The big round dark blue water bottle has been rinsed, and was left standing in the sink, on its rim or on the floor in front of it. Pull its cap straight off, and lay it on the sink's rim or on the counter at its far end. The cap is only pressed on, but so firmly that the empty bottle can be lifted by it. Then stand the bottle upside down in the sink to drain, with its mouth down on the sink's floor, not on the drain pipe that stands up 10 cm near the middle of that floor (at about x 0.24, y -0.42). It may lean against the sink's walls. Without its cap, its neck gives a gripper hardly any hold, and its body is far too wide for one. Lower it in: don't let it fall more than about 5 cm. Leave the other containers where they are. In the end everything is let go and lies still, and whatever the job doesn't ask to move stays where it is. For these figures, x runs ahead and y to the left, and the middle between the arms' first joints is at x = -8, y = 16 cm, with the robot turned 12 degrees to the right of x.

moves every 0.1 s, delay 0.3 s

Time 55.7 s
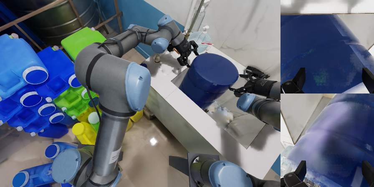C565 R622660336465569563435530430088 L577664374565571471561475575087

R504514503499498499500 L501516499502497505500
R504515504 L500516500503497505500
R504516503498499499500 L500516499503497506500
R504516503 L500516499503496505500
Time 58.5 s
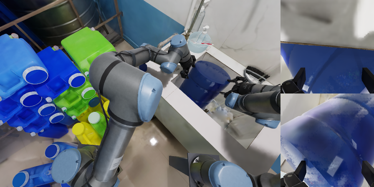C565 R625688344465575555443530423088 L579690371547588495553476581087

R498509498 L500506499500499501500
R497510498 L500506499
R500500500500500500500 L500500500500500500500
R500500500 L500500500
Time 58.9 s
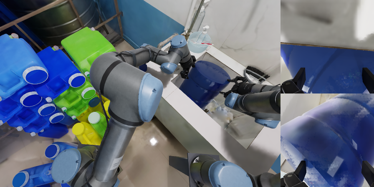C565 R625688344465575556443530424088 L579691371547588496553476581087

R500499499 L500499500
R500498498
R501498499
hold
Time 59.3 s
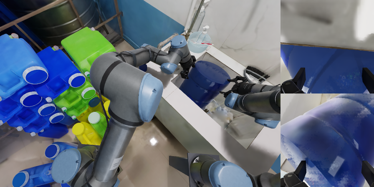C565 R625688344465575556443531424088 L579691371546588496553476581087

hold
hold
hold
hold
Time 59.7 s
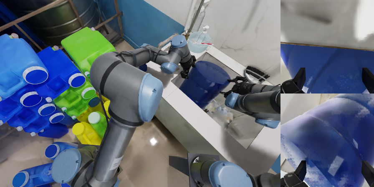C565 R625688344465575556443530424088 L579691372546588496553476581087

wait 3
R501499499 L498500501
R503497498 L496500502
R505492496 L494494503
R507488496 L493488503
R509474495 L494472503
R510463494 L495460503
R511452493 L495449504
R512451493 L495446504
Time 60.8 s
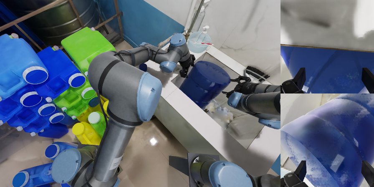C565 R627684343465575556443530424088 L577688372546589496553476581087

R511456494 L495452504
R509462494 L496459503
R506473496 L497470503
R505479497 L498475502
